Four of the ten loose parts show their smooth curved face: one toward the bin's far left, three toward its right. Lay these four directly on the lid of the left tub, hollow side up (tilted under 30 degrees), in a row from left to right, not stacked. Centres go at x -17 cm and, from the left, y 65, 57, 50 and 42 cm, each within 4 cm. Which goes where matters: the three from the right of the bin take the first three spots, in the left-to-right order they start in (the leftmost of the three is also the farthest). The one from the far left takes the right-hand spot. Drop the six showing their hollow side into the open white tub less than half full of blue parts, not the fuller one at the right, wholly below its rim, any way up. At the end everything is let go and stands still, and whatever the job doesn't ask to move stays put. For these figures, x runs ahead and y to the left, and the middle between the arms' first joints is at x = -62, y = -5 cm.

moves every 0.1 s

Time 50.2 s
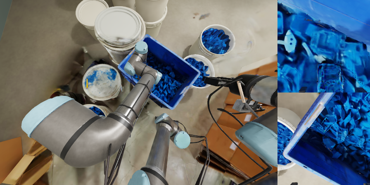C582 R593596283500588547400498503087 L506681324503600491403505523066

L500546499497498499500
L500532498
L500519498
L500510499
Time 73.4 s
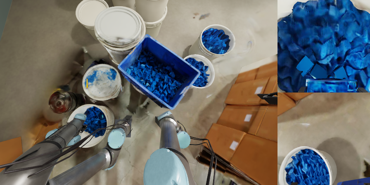C582 R642582265529595511423531444087 L354718195500600500415500552067

L500499501500500500514
L504496506500500500514
L508494511500500500514
L520486526499501500512
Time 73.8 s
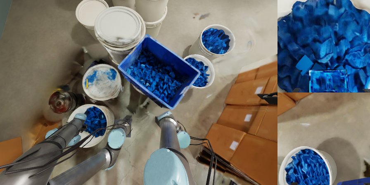C582 R642582265529595511423531444087 L354717197500600500415500552081

L531479539
L543469556498502500500
L552462569497502500500
L559457577497502500500
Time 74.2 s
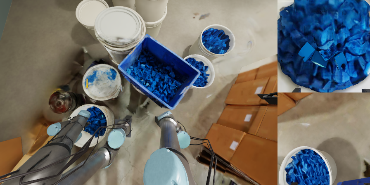C582 R642582265529595511423531444087 L363710209500600499416501554081

L564455582496502500500
L566454584496502500500
L567453586496503501500
L568453586496503501500
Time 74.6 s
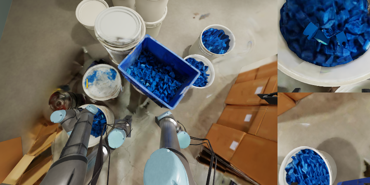C582 R642582265529595511423531444087 L378699230500600496417502555081

L568452586497503501500
L571451583497503501500
L574450580497502501500
L580449574497502500500
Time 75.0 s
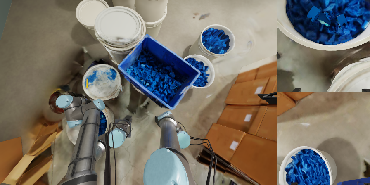C582 R642582265529595511423531444087 L395687251499600493418503557081

L585448568497502500500
L591448559497502500500
L596448551497502500500
L601449542497502500500
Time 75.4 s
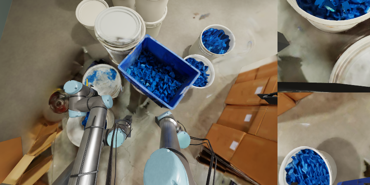C582 R642582265529595511423531444087 L416675266499600491419504558081

L605449534497502501500
L607450529497502501500
L608450525498502501500
L609453523498502500500
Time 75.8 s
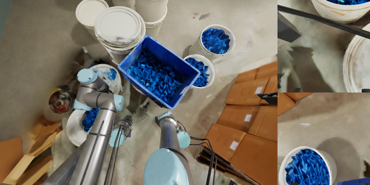C582 R642582265529595511423531444087 L441663274498599489420505559081

L610455522498502500500
L612459522498502500500
L613463523497502500500
L615469523497502500500
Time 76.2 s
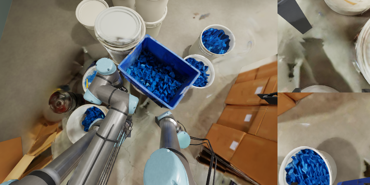C582 R642582265529595511423531444087 L467653280498599487421506561081

L616473523497502500500
L618480523497502501500
L618485524497502501500
L619490524497502501500
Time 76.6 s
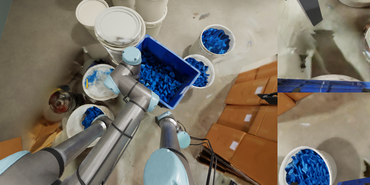C582 R642582265529595511423531444087 L492648285498599485422507562081

L619493524498502501500
L619495524498502500500
L620496524498502500500
L620497524497502500500
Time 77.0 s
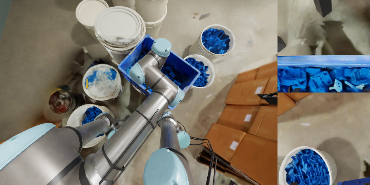C582 R642582265529595511423531444087 L524646292497599483423508563081

L620497525497502500500
L619498525497502501500
L619498525497502501500
L619500525497502501500
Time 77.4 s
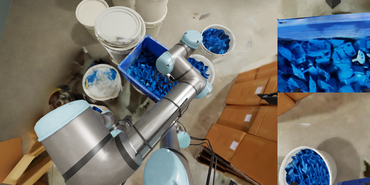C582 R642582265529595511423531444087 L549645298496598481424510564081

L619502524497502500500
L616513522
L614524520
L587544511498501500500
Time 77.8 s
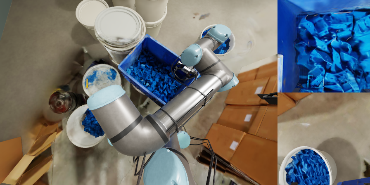C582 R642582265529595511423531444087 L580647304496598479425511565081

L561560503
L536559498
L519553496
L508538496
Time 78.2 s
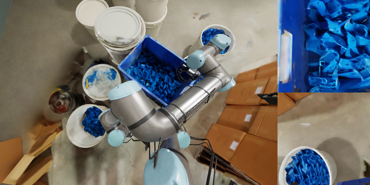C582 R642582265529595511423531444087 L592659305496597478425512565081

L503525497
L501515498
L500509499
L500505500
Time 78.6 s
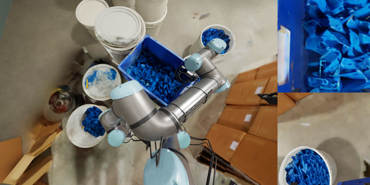C582 R642582265529595511423531444087 L593664304496597478425512565081

L499503500
hold
hold
hold
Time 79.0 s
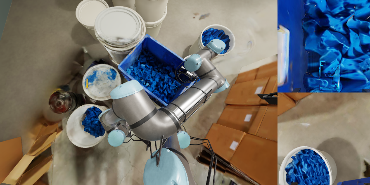C582 R642582265529595511423531444087 L593664304496597478425512565081

hold
hold
L500505499500500500483
L499510499500500500483
L498526496500499500483
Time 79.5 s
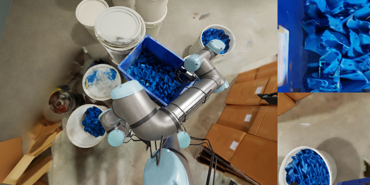C582 R642582265529595511423531444087 L592665304496597478425512565081

L498540494
L497552491500498500491
L497559489
L498552489
